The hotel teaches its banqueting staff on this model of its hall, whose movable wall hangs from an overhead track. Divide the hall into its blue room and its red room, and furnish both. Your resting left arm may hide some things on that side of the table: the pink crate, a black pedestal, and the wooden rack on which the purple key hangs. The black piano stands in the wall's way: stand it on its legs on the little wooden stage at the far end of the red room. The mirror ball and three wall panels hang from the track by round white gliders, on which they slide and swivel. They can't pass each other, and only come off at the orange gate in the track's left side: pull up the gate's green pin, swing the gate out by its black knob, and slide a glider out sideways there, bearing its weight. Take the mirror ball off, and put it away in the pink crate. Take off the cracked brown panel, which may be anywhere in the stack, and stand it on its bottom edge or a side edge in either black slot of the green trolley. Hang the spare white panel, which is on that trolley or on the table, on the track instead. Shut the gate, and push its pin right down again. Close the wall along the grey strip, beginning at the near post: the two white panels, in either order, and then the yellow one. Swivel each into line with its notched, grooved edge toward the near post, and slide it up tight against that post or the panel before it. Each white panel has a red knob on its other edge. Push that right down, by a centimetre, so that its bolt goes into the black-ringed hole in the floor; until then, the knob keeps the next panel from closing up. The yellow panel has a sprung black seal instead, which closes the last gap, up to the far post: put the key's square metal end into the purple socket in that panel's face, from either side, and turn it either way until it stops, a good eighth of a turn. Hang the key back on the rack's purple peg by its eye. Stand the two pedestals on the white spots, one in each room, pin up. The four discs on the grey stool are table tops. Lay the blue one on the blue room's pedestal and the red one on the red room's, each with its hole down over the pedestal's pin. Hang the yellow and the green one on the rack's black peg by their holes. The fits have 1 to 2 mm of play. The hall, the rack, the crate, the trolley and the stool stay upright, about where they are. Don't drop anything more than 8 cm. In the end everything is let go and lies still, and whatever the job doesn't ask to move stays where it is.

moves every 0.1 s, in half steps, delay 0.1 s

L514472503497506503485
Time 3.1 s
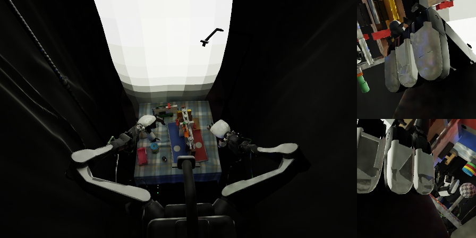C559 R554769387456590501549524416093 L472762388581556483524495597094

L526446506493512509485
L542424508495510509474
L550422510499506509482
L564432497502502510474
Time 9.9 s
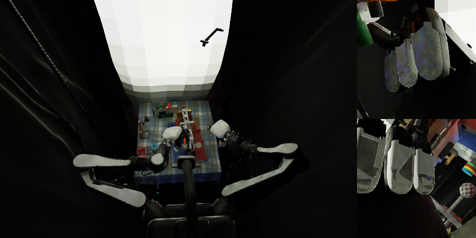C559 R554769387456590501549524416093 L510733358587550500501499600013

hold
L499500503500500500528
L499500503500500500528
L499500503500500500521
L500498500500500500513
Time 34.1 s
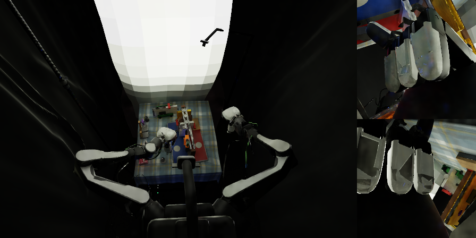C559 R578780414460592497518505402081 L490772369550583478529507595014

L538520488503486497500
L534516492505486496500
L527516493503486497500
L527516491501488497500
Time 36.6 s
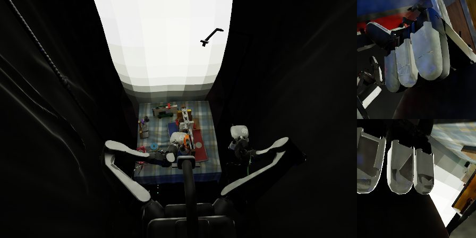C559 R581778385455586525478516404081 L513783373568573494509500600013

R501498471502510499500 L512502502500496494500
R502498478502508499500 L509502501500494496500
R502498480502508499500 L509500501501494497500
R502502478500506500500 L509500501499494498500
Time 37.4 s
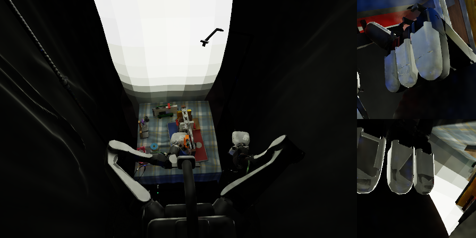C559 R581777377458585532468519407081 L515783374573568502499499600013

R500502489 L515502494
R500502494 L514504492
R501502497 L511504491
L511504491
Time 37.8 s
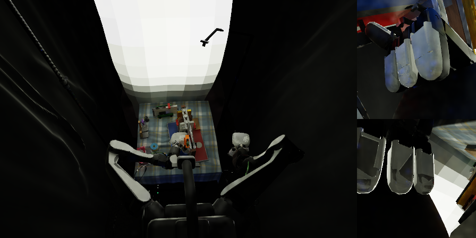C559 R581777375458584533466519408081 L515783375573568504496498600013

R503502497 L511504491
L510504492
L510502492
L510502492
L510504492
L508502492
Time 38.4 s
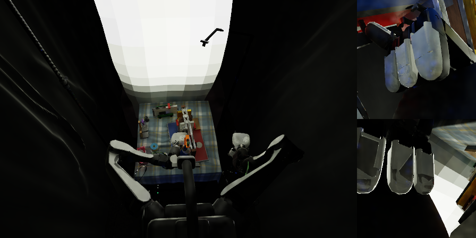C559 R581777375458585533466519408081 L516783375573568503497499600013

L506502493
L505500496
L505500496
L505500496
L504502494
L503502497
L503500497
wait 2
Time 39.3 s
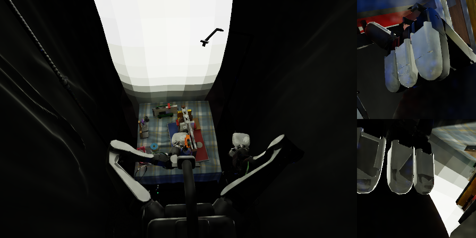C559 R581777375458585533466519408081 L516783374573568502498499600013

hold
R495500487495490498500 L495502498500510500500
R488500472490482498500 L490502496500522500500
R482500458486474497500 L480502500500528500500
R482502451486470497500 L471500503501526502500
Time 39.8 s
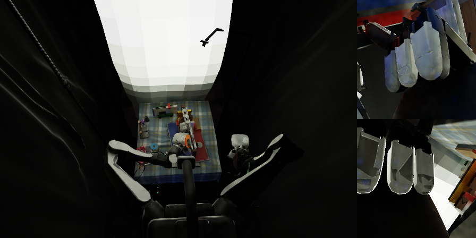C559 R579778371456586526473515405081 L518783372574567492510500599013

R480502448484468498506 L457486507501506508500
R482502447483470496506 L448474511504488514500
R483502449485470495507 L447456503504476509500
R481502449485470495506 L448446494506474504500
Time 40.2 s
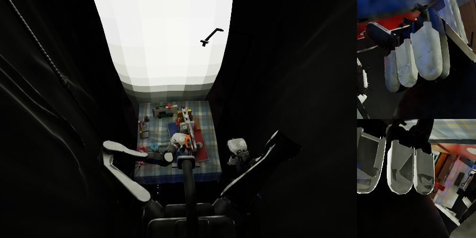C559 R575779361453588507494505400082 L513782369569571486517502599013

R482502447483468496507 L445450503504476505500
R482502447484468498506 L439458519503478507500
R491500463488478496506 L435464547504482509500
R494500476492486497505 L430468566504484514500
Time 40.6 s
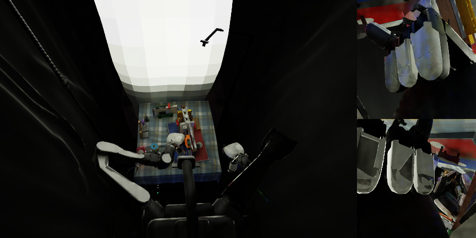C559 R570779351454588488515495401085 L506775368566575493507503600013

R495498483495488498505 L429472575504484514500
R497500488497492499500 L447478559506486508500
R500500496 L450480562504486509505
L449480569500488515505
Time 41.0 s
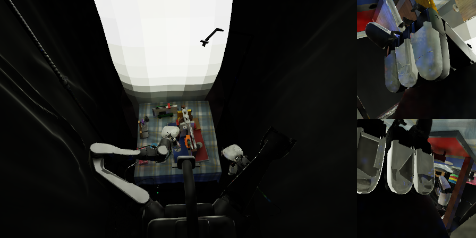C559 R569779348455588483521491403086 L498772377560580496503503600013

L448474583502486514500
L455470590504486516507
L462472590501486519507
L474470587501488517506
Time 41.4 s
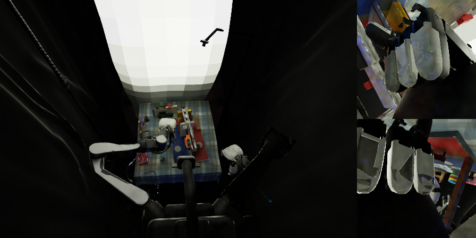C559 R570779348456588482521491403087 L491770389549587496499505600014

L481466588501488517511
L480464586500486520511
L482462586500486520509
L478464583498486520513
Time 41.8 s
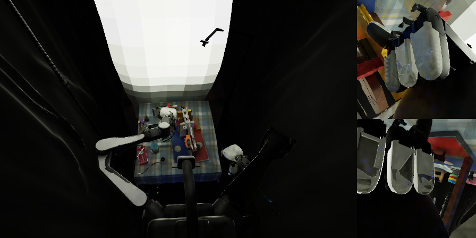C559 R570779348456588482521491403087 L488764405533594495496506600020

L473464581497486523512
L470466578496484521510
L475468569497486519513
L479474559499486518511
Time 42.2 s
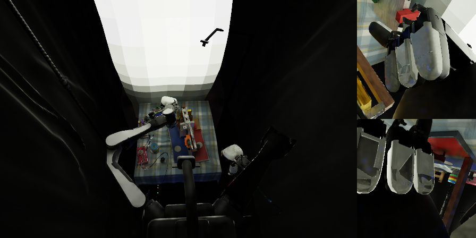C559 R570779348456588482521491403087 L485758418518598493492508599028

L483480548497488514509
L486486538496488512507
L485488530498490510506
L485492517498490505505
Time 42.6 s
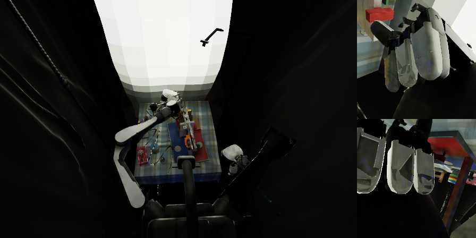C559 R570779348456588482521491403087 L484755425509599493489508599033

L484494513497490503507
L482494514498490505507
L481494517499490507506
L483494516499492507505
